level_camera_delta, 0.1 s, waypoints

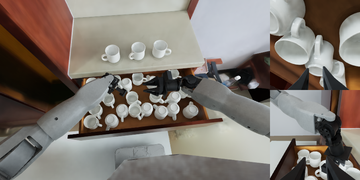R 52 570 265, -100 0 -9, -9 1 100, 30. L -150 767 370, -13 93 35, -54 23 -81, 21. Base. Head -6 66. Camera 897, 0 92 40, 100 0 0

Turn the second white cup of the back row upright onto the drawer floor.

R500499501500500500502 L499503500500499500502 B500500501 E500501
